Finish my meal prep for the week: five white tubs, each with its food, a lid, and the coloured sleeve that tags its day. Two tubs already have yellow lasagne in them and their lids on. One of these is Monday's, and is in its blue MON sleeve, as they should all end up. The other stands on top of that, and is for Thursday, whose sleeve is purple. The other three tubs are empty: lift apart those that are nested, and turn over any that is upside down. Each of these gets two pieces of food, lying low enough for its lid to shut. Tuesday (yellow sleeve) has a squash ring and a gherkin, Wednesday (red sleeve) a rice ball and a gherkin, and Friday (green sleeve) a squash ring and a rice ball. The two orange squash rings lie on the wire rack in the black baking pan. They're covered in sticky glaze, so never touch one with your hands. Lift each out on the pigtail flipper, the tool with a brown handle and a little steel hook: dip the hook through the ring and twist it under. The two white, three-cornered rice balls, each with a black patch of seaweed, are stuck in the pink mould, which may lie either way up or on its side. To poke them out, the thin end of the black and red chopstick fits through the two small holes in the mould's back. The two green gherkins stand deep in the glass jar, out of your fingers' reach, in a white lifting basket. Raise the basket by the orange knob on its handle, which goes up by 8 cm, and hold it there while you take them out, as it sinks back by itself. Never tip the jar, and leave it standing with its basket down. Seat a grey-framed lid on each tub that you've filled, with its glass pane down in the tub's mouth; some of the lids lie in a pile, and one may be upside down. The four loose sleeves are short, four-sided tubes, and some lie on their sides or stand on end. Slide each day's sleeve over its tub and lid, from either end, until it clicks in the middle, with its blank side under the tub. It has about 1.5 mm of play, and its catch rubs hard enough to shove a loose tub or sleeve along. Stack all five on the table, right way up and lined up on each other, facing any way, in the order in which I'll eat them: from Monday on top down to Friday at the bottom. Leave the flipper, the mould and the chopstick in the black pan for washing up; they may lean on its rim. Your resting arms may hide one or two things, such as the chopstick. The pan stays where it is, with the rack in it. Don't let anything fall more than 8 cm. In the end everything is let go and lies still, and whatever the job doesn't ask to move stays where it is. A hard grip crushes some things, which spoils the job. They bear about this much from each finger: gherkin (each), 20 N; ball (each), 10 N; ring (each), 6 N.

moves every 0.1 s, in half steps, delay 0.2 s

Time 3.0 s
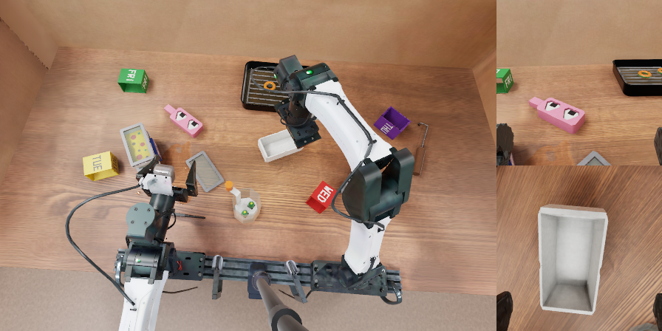C569 R534682342503600505541504409090 L456672319519507598598499481096

R488514521493512509500
R490510517495510507500
R493506515497508506500
R495502515500506504500
R497500514
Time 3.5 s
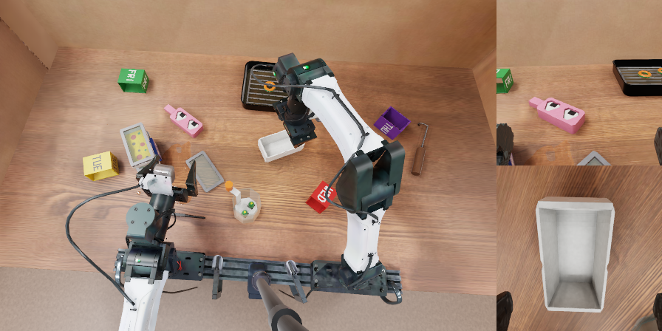C569 R533684344500600500536500407090 L456672319519507598598499481096

R499500514
R499500514
R501502510
R501502506
hold
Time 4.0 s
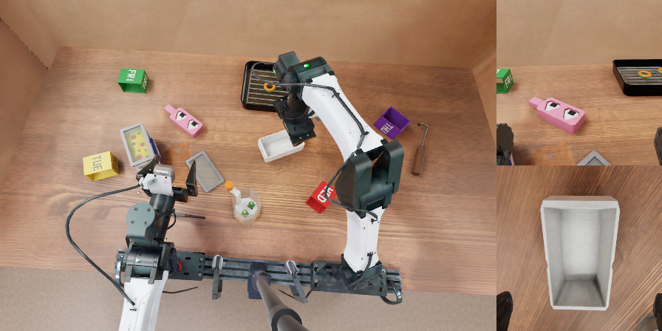C569 R532684345499600500535501406090 L456672319519507598598499481096

hold
hold
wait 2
R500526498
R498544496
R501558490496498498500
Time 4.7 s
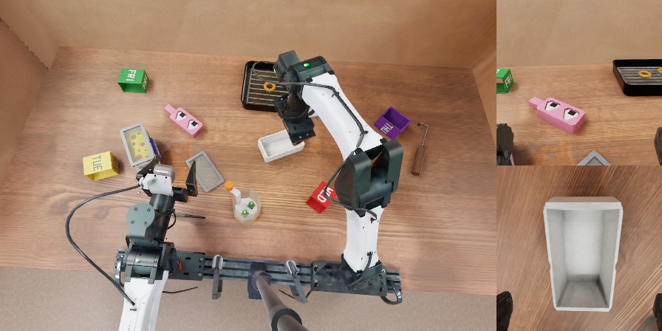C569 R532684346498600501534502406090 L456672319519507598598499481096

R502552484494498499500
R501544486
R501538486
R503530486
R501526488
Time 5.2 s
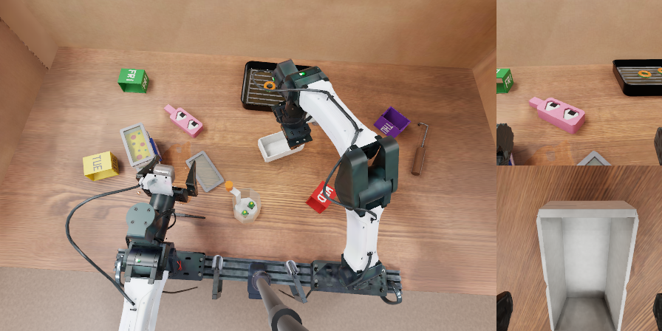C569 R532693346498600501534501406090 L456672319519507598598499481096

R501526490
R499526492
R501530490
R501532490
R501530488496496496500
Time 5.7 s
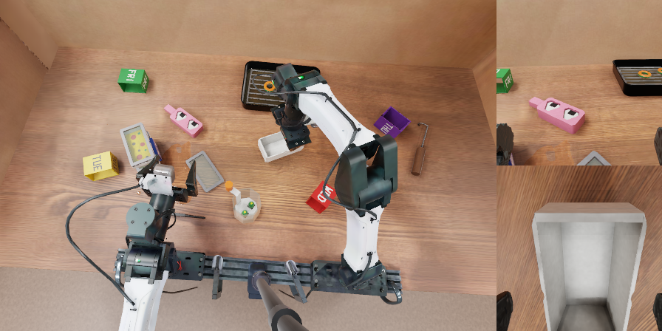C569 R532696347498600502534502406090 L456672319519507598598499481096

R501524488496496496500
R501518488496496496500
R503516488
R503518488
R501516488
R501512490
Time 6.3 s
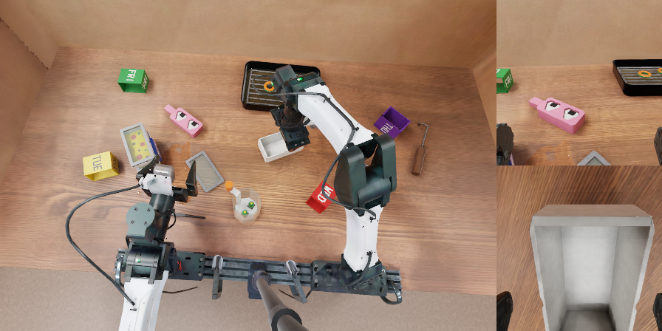C569 R532698346498600501534501406090 L456672319519507598598499481096

R501506494
R502504498
hold
hold
hold
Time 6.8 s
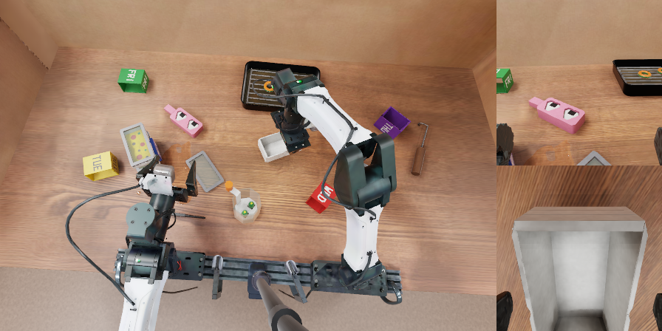C569 R532699345499600499535500406090 L456672319519507598598499481096

R502506498
R502512498
R502508496
R500506500
R498508504
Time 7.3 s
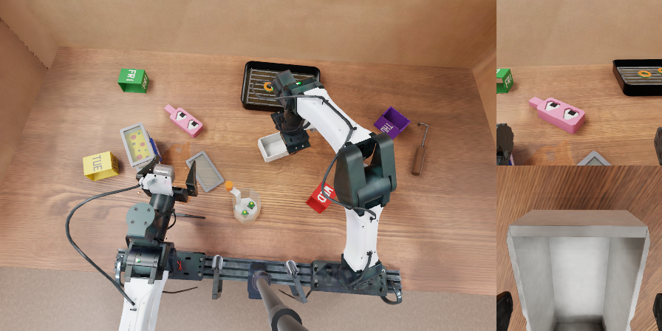C569 R533701345499600499535499406090 L456672319519507598598499481096

R498508504
R500508500
R500506498
hold
hold
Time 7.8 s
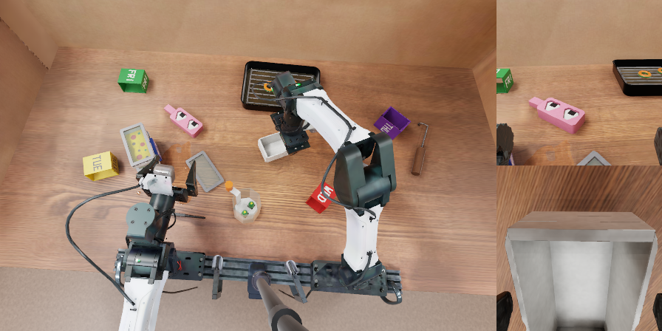C569 R533702345499600500535500406090 L456672319519507598598499481096

hold
R500502500500502500460
R500502500500500500460
R500500498500500500460
R500500498498502500460
R500500498498502500460
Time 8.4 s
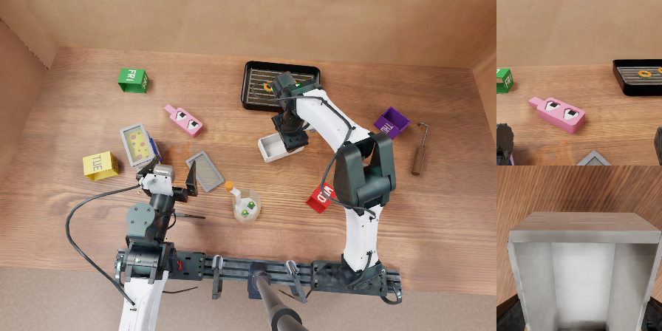C569 R532702345499600500535500406070 L456672319519507598598499481096

L527488509493512507494
L552476519483524514494
L546470516487520513500
R499486506 L554442517498524516500
R495470513 L566436520498530518500
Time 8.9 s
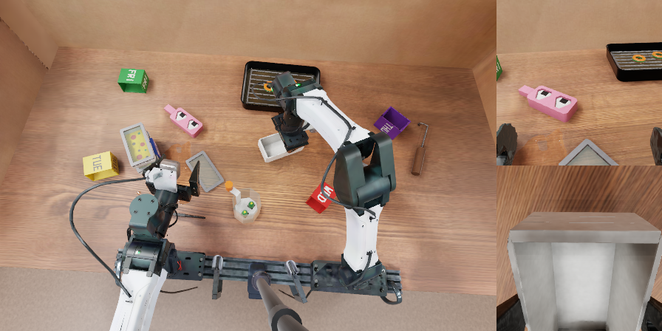C569 R532702345499600500535500406070 L461674321525521595597500474090

R493456515 L579438528490534521500
R494442517506500503490 L583444530490536523500
R494434517511500505490 L587456529488538523500
R494434517511500505490 L591462527488540521500
R495430515509500505490 L593464527488542519500
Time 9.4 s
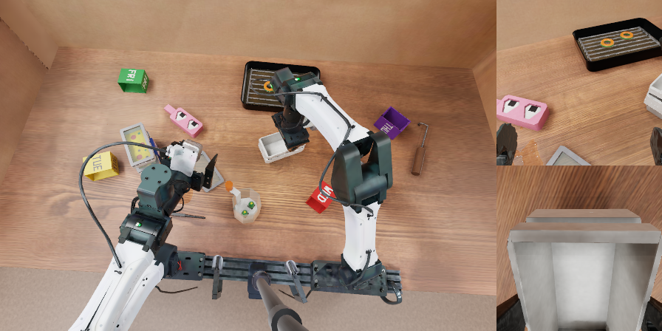C569 R533698345501600496535496406070 L475669326540538584589507455090

R494426517511500505490 L595464527490544519500
R514422519511508505490 L593468527490542517500
R538420518511514505490 L591468525491542515500
R540430518511516505490 L574470519497534508500
R560446520511522505490 L568478515497532506500
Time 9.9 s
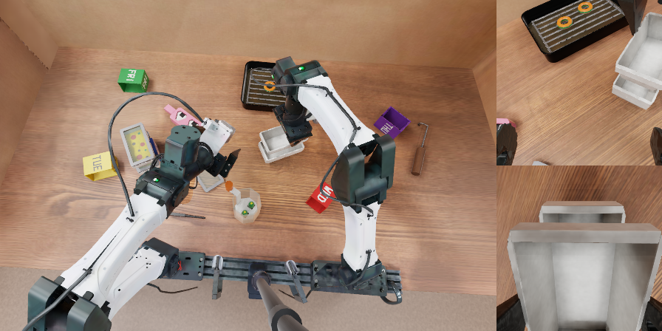C569 R534688345501600495534495406070 L491671332550559564575509434090

R570456519513524505490 L566484514495532509500
R578458514512526503490 L568488515495532509500
R583458508510528503490 L568496515495534509500
R585456508512528503490 L566502516493534509500
R583456508512528503490 L564506514493534507500
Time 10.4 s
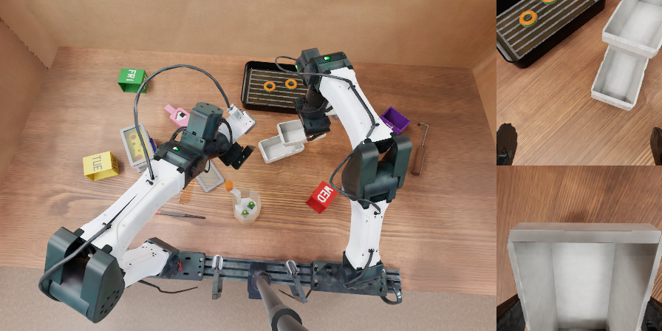C569 R549687348500600494519494402070 L501674336553569549563508422090

R583462508512528503490 L562510514493534507500
R583466508514528501490 L561512512493536507500
R579470508514528501490 L561514512493536507500
R577482506512528501490 L560520512492534505500
R575494507512528501490 L560526512494532505500
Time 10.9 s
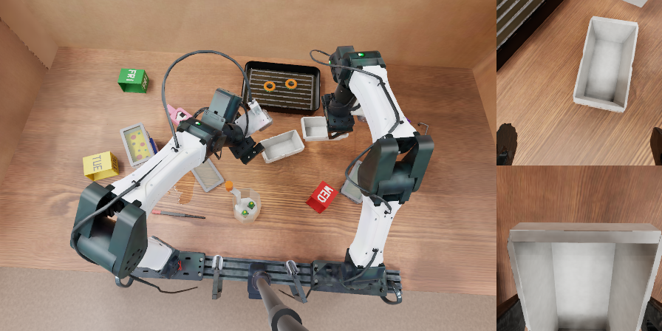C569 R566688350499600494500494400070 L509682339552579531548503412090

R569502505512528501490 L557528510494530503500
R561516504510528499490 L545512506498524500500
R555526505508528499490 L532492503502516496500
R547530503508528499490 L526478501505512493500
R534518503506522499490 L526476501505510491500
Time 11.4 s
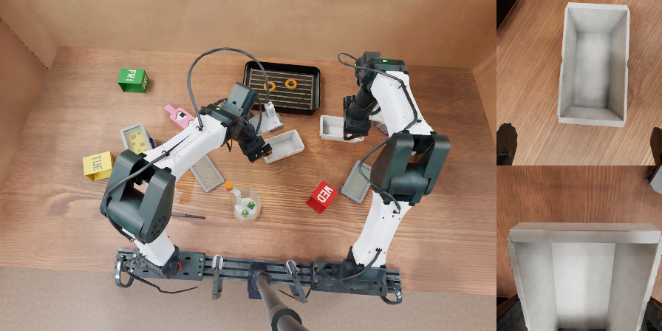C569 R580695352499600497482497402070 L514691340550584519538499407090

R524522498502518500490 L524478502505510491500
R516524502504514500490 L524478502503510492500
R516530500502512500490 L520482502503508494500
R516528498500512500490 L512490501502504496500
R514522499500510500490 L506500497
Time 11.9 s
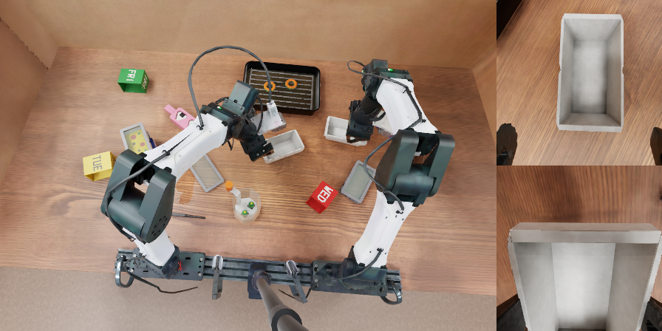C569 R585702352499600500473499404070 L517687341553582519534500406090

R512516501502508500490
R508514501502506500490
R508514499502506500490
R506514499
R506514499
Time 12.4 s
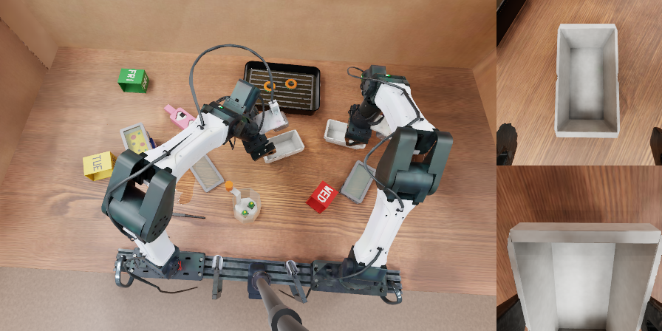C569 R586706352499600499470499405070 L518688340554582518533499406090

R508508499
R506502499
R506498499
R506498499
R508498499
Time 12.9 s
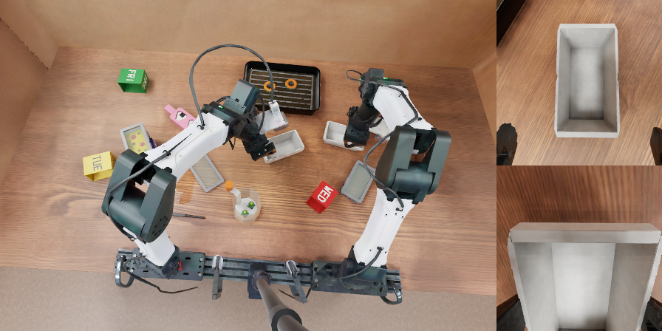C569 R586708352499600499469499405070 L518688340554582518533499406090

R508498499
R506498499
R506498499
R506500499
R506500499
R504500500
R504500498
R504500500
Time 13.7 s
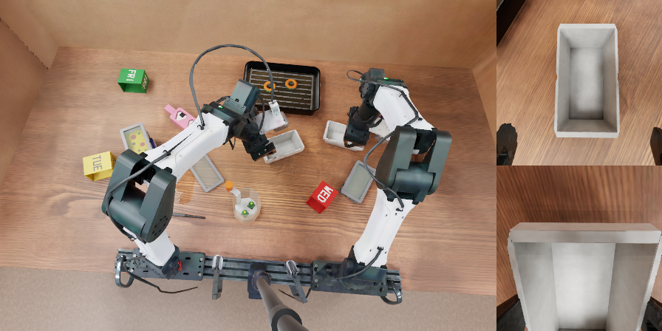C569 R586708352499600500468499405070 L518687340554582518533499406090

R504500500
R504500500
R504500500
R504500500
R504500500500498500523
R504500500500498500523
R504498500500498500518
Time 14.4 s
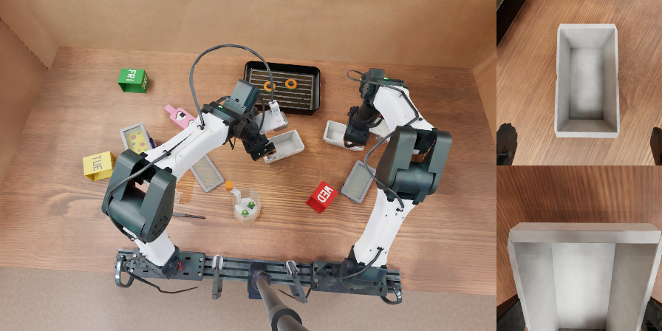C569 R586709352498600500467500405073 L518687340554582518533499406090

R496494502
R490494505
R492494503
R495482507
R497470508
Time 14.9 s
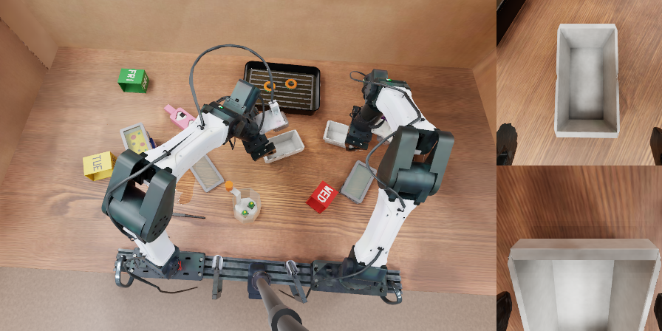C569 R588709352498600500467499406091 L518687340554582518533499406090

R499452512
R500438518506500499500
R500450516506500499500
R500466516508500499500
R499476512508500499500
